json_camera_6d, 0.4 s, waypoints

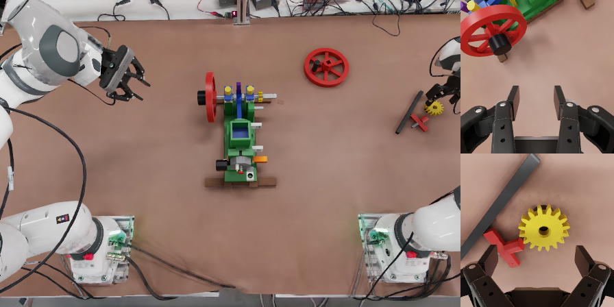R 812 -191 1076, 5 52 85, 99 -11 1, 88. L -274 -195 861, 45 30 84, -46 89 -7, 43. Camera 1042, -3 -33 -94
{"right": {"position": [0.812, -0.191, 1.076], "rotation": [-0.095, -0.849, 0.520, 0.994, -0.107, 0.008], "gripper": 0.088}, "left": {"position": [-0.274, -0.195, 0.861], "rotation": [0.770, 0.353, -0.531, -0.455, 0.887, -0.070], "gripper": 0.043}}

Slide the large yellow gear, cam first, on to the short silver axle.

{"right": {"position": [0.822, -0.186, 1.092], "rotation": [-0.115, -0.856, 0.504, 0.992, -0.127, 0.011], "gripper": 0.088}, "left": {"position": [-0.275, -0.195, 0.861], "rotation": [0.771, 0.358, -0.526, -0.459, 0.886, -0.070], "gripper": 0.043}}
